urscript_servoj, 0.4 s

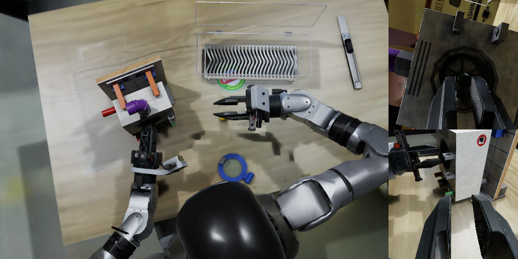R joints 0 -79 25 -17 62 -21 35, 237 -112 124, 45 87 -18, 89 -46 -1, 18. L joints -18 49 -58 -28 39 27 25, 280 31 106, 84 -53 11, -3 -26 -97, 11. Camera 100 19 931, 15 -8 -99, -46 -89 0
servoj([0.0012, -1.3740, 0.4281, -0.2925, 1.0746, -0.3580, 0.6174]) # right
rq_move(199) # right
servoj([-0.3115, 0.8635, -1.0065, -0.4974, 0.6792, 0.4677, 0.4433]) # left
rq_move(220) # left

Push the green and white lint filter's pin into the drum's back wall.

rq_move(198) # right
servoj([-0.3316, 0.8534, -0.9995, -0.4733, 0.6644, 0.4569, 0.4383]) # left
rq_move(255) # left
